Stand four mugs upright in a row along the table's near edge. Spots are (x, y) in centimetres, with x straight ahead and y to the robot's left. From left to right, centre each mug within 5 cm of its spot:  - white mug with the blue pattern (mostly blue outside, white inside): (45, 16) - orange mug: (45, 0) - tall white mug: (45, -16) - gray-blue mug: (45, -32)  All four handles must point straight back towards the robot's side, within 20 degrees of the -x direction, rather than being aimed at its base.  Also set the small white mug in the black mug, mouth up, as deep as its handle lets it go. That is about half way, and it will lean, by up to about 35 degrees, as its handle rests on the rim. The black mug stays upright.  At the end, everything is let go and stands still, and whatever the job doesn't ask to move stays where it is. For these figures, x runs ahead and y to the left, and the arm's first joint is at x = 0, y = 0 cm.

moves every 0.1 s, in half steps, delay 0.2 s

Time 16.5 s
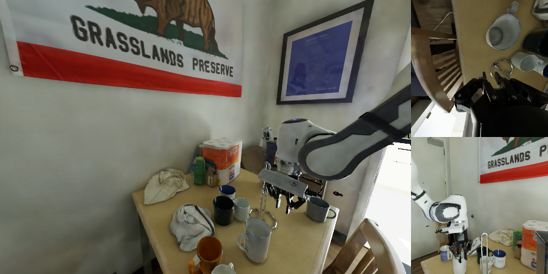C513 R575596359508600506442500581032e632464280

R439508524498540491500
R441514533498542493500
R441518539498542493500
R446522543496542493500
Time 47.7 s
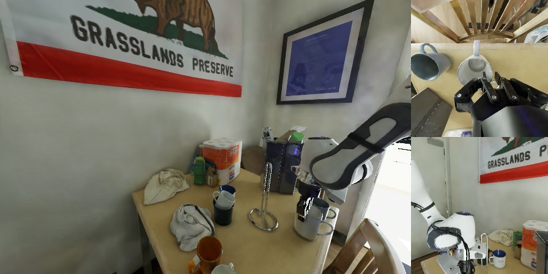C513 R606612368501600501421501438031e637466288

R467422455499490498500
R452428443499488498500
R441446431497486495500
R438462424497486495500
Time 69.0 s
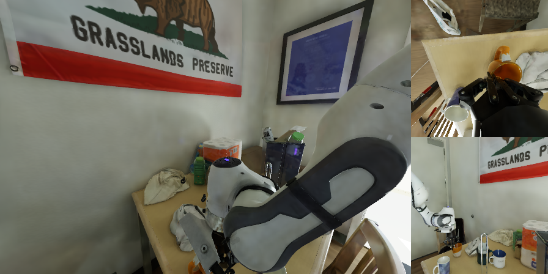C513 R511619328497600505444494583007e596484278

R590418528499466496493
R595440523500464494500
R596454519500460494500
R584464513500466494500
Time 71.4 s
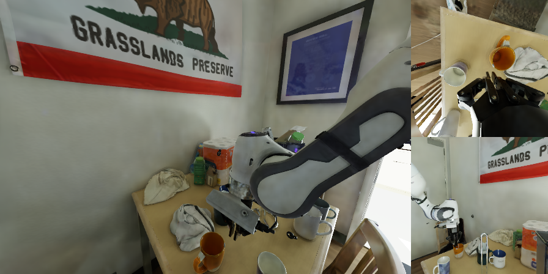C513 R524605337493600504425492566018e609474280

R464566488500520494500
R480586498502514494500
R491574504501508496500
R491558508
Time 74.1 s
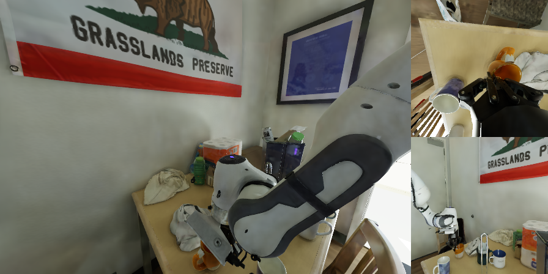C513 R514620334497600505433494574007e597484280

R597392526496464499493
R589414517497466497493
R591430516497464497493
R590440513497460497493
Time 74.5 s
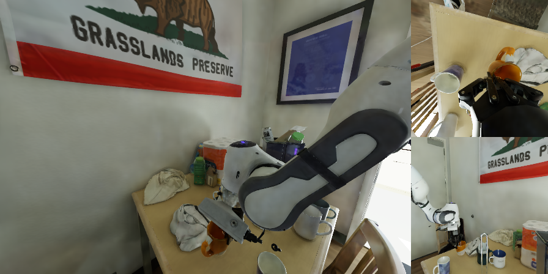C513 R522610340495600505424493565007e604478280

R576448509499464498493
R582448513499462498493
R585446516499458498493
R574450511499464498493
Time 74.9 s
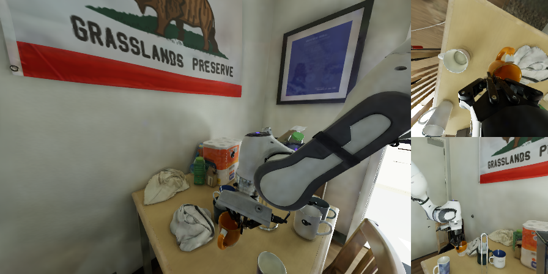C513 R534606344495600504414493550007e612473281

R579450514499462498493
R585450514498458499493
R576454509498462499493
R583456509498460499493
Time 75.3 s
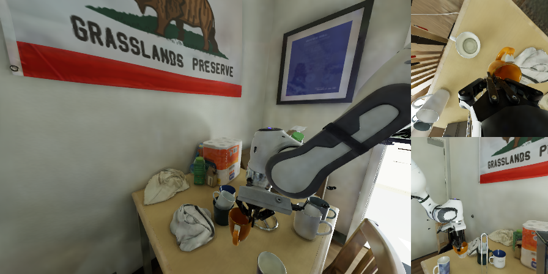C513 R544603349494600503406494533007e618470281

R587458508498458499493
R572460502498464499493
R573464500498464499493
R571468498498464499493
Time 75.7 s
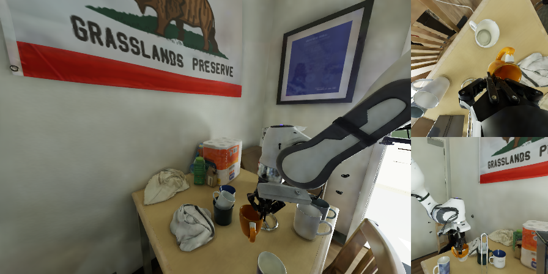C513 R556601353494600502401494513007e624467281

R576474497498460499493
R580480496498460499493
R581486494498458499493
R579492493499458502493
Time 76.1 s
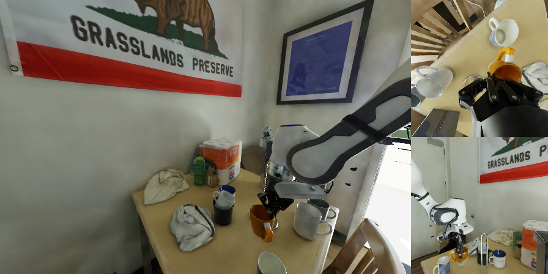C513 R566601354495600500400495494007e629465281

R573500492499458502493
R571506493501458504493
R564512493501456504493
R559516496501458504493
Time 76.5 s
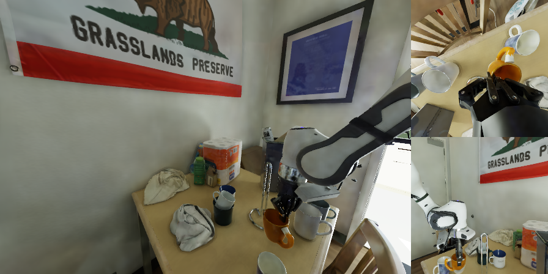C513 R578604354496600498404496473007e633464281

R540506497503470503493
R529508500503474503493
R520510504503476503493
R517512505501476502493
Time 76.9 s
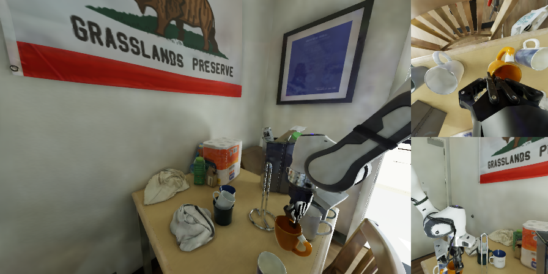C513 R587609353496600497411495455007e634464282

R517512507501480502493
R510510509501484502493
R504508509501488502493
R500506508501490502493
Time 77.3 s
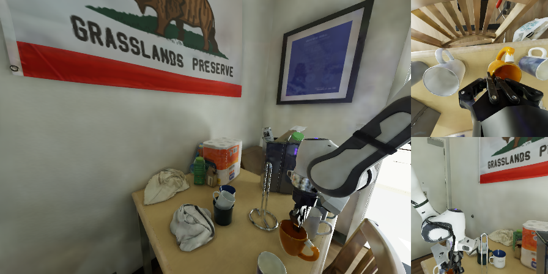C513 R590613352496600496417495445007e633465283

R498506508501492502493
R496506507501492502493
R495502509501494502493
R493496509
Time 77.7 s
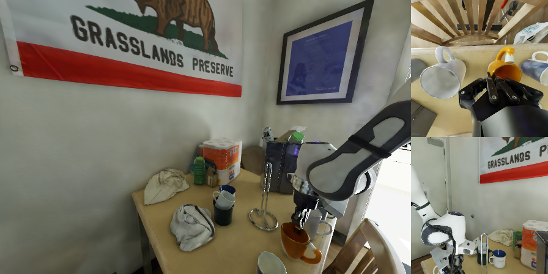C513 R591616353496600496420495441007e632466285

R493492509
R491488508
R491486508
R491484508
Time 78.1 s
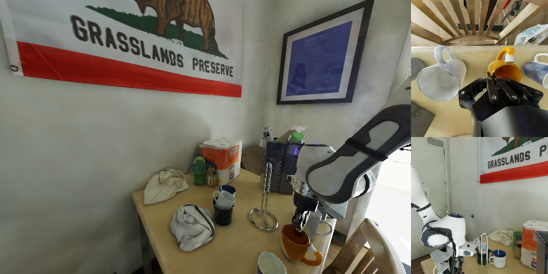C513 R592618353497600496421495439007e631467286

R491484508
R491486508
R492486506
R495486505
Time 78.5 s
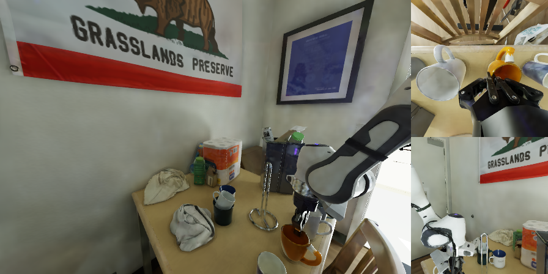C513 R591618353496600496421495439007e631467286

R498490501
R501494498
R501498496
R504500495
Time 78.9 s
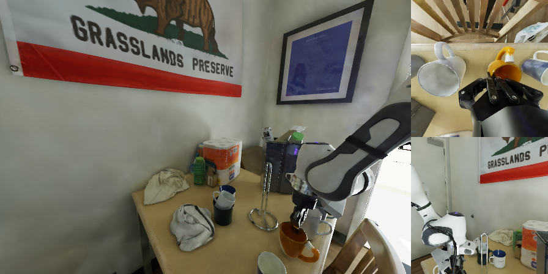C513 R590616354495600497421494439007e632466286

R504502495
R504502495
R503502497
hold
hold
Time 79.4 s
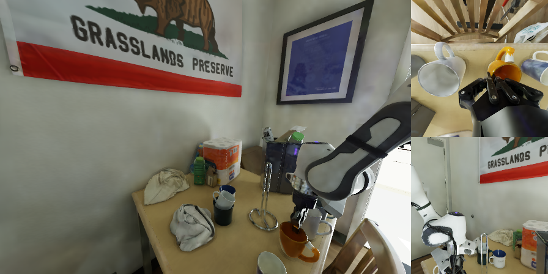C513 R590616354495600497421494439007e632466286

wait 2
R499512504501488498493
R496526507500476500493
R496530507498478499493
R496534507498486499493
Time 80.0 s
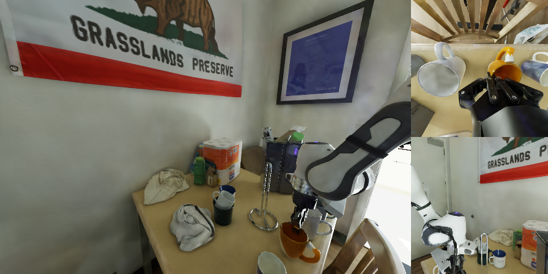C513 R590616353495600496423494437007e632466286

R495528509500494500524
R491522510500498500524
R491516510502500501523
R491516508502500501513
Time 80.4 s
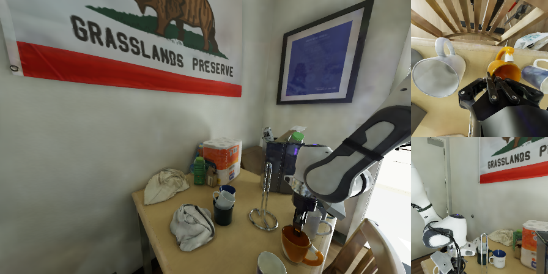C513 R591618353496600495428494431013e631467287

R494518507
R495518505
R495516505
R495514505
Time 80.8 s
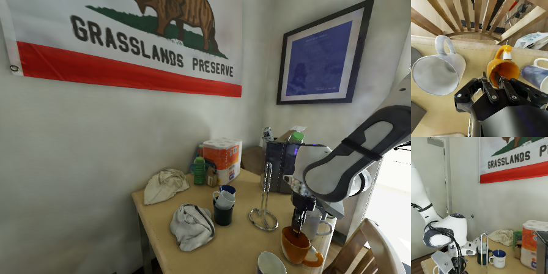C513 R591618354496600495428494430031e630467288

R496510505
R497504503
hold
hold
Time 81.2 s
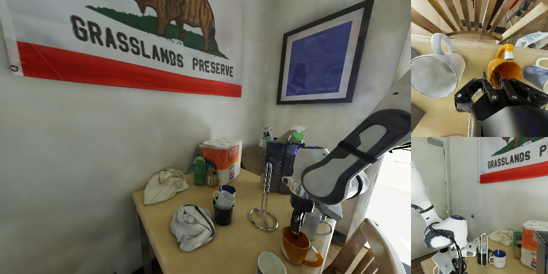C513 R590620354496600496428494431031e629468289

R498480499
R501462498
R501442498
R504424493
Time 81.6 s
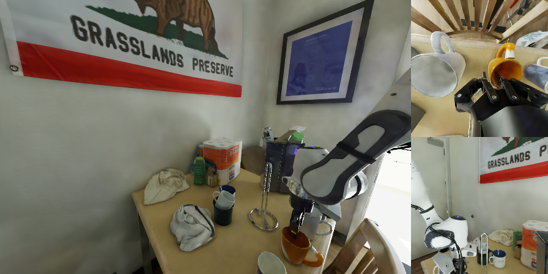C513 R590620355496600496428494431031e629468289

R508390488
R510362486
R513364485497504497540
R513376483497504497540
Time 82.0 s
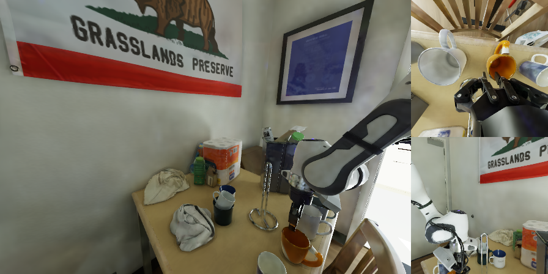C513 R588612356495600497429494430031e633466285

R518418480497504495540
R518456480497504495540
R520482483498504493534
R520496483496504493525
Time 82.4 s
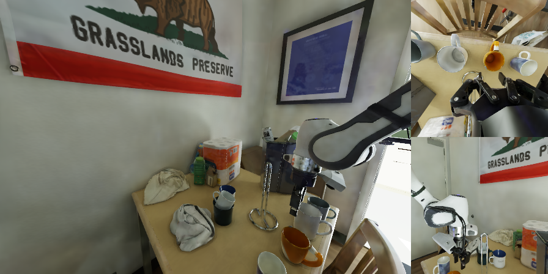C513 R587595357493600497429493430058e641461276

R520498483496502493515
R520498483496502493506
R514496487497502495500
R509494490
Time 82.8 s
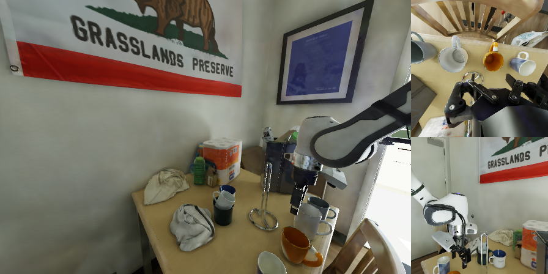C513 R588595356494600496429493430088e642461275

R504494493
R504494495
R503496497
R501498498
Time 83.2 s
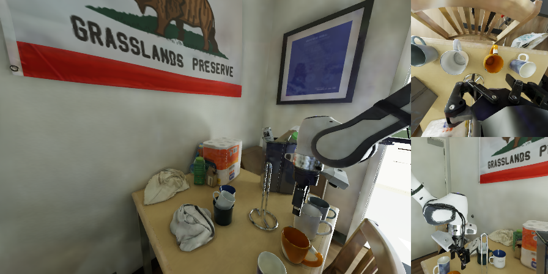C513 R590594355496600495428494431087e643461275

R501500498
hold
hold
hold
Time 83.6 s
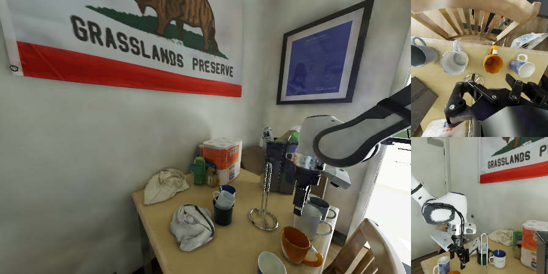C513 R590594354496600495428494431087e644461274

hold
hold
hold
hold
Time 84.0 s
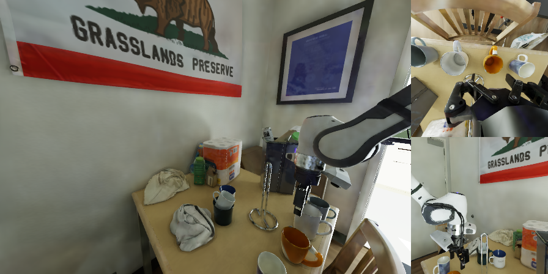C513 R590594354496600495428494431087e644461274

hold
hold
hold
hold
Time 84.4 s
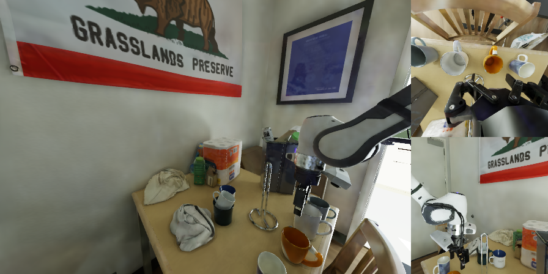C513 R590594354496600495428494431087e644461274

hold
hold
hold
hold
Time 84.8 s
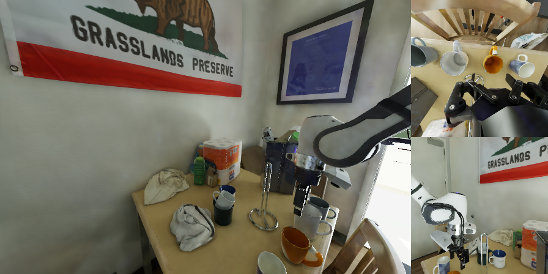C513 R590594354496600495428494431087e644461274

done
